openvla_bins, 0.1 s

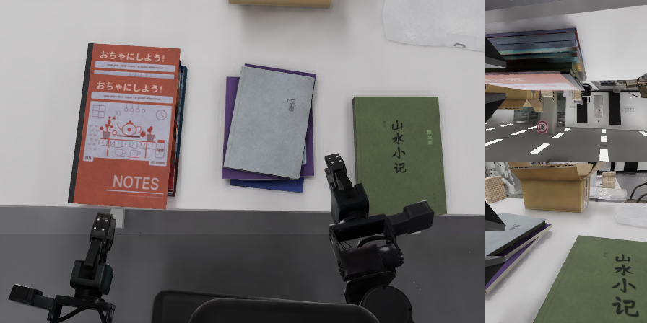R 168 11 1091, -18 -72 67, 11 66 74, 28. L -248 113 1067, 15 -93 35, 2 -35 -94, 27. Camera 1152, 0 -22 -98

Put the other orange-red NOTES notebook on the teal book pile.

128 128 128 128 128 128 67 131 124 129 127 128 127 68
